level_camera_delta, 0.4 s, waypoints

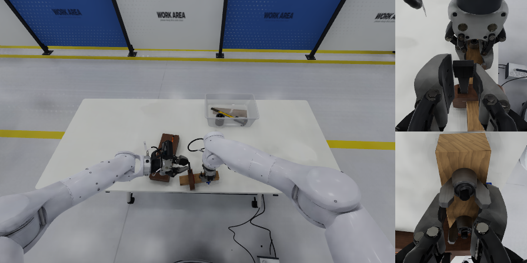R 38 761 263, -9 100 -3, 14 -2 -99, 37. L -48 664 276, 96 26 13, 14 -5 -99, 19. Camera 808, -1 83 56, 100 1 0

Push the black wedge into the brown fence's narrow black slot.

R500500500500500500463 L500512498500500500481
